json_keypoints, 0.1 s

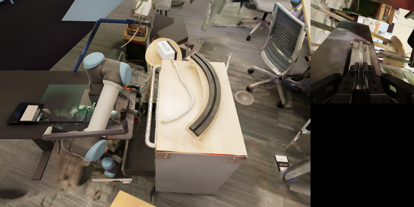R 108 -98 241, 29 96 8, -24 0 97, 7. Camera 378 -837 1631, -3 62 -78, 100 5 0
{"arm": {"points": [73.6, -212.9, 231.5, 111.2, -98.2, 227.5, 104.7, -98.3, 253.6]}}

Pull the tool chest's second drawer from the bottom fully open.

{"arm": {"points": [72.9, -215.5, 232.4, 111.9, -100.9, 221.6, 102.6, -100.8, 259.2]}}
